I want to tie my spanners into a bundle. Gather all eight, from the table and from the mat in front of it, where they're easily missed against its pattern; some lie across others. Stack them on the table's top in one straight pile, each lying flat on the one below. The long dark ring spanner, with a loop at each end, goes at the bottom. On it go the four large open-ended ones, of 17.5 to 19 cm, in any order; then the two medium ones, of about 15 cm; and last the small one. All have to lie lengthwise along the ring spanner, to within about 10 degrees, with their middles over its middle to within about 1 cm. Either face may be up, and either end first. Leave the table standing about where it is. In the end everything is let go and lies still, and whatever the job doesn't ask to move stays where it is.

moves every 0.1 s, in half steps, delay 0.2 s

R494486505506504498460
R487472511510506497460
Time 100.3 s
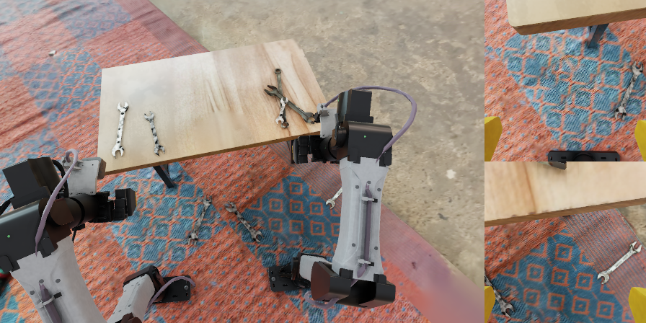C562 R546650329495590542600503505094 L419644294497588548600499509094

R474444526522512496460
R465416541535520495469
R448402576544530498482
R436408599546540502500
R437432609542548507500
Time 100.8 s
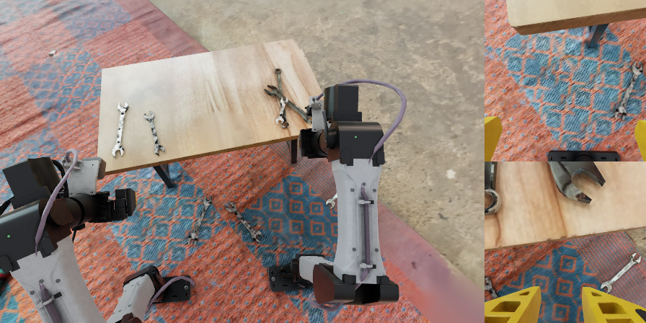C562 R539644334497586552600501504026 L419644294497588548600499509094

R443452606537554511500
R459468585531552511500
R470476568529550510500
R491488539520538506500
R502494522512528503500
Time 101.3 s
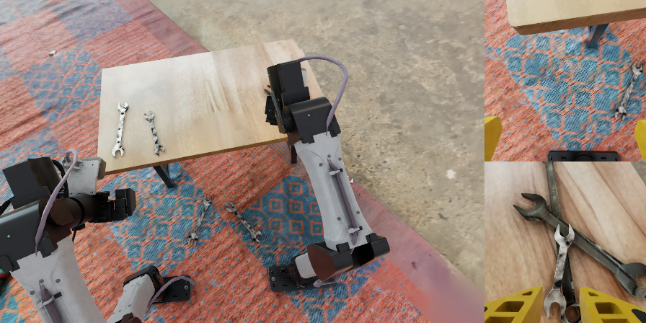C562 R522637356508572568599504484024 L419644294497588548600499509094

R509488509510518501500
R505486506508512501500
R502486504506506500500
R502488504506504500500
R500488504506504500500
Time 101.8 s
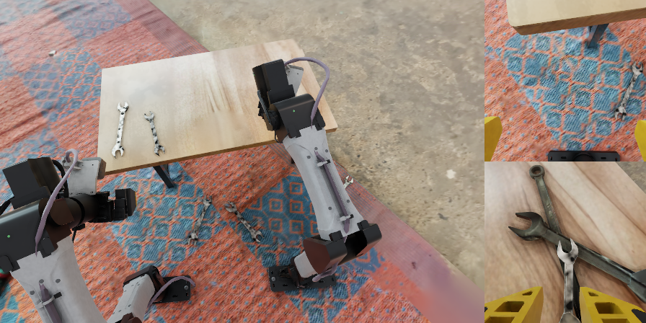C562 R522638360516570570596506472024 L419644294497588548600499509094

R500488504506504500500
R500490504
R500490504
R500490504
R500490502
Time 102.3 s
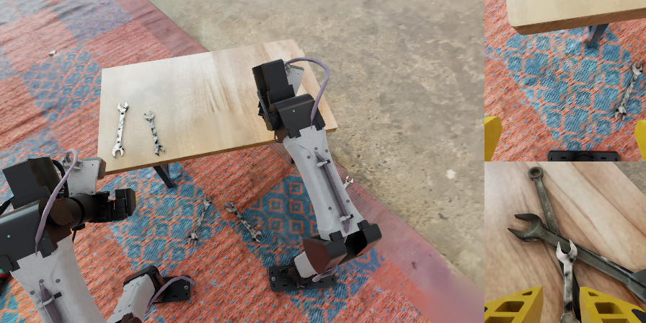C562 R522638360517569570595506471024 L419644294497588548600499509094

R500490502
R500490504
R500490502
R500490502
R500490504
R500490502
R500490502
R500490502
R500490504
R500490504
R500492502
R500492502
R500492502
R500492502
R500492502
R500498502500500500500
R500504500498500498500
R500508500
R500514500496500498500
R500520498494500498500
R500516500
R500518498494500498500
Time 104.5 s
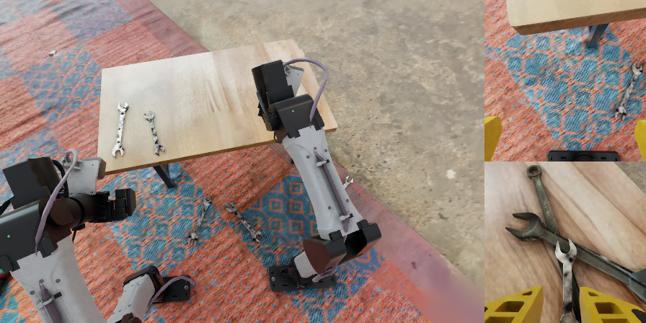C562 R522639360517570570595506471024 L419644294497588548600499509094

R500518498494500498500
R500518498494500498500
R500522498494500496500
R500522498492500495500
R500520498494500496500
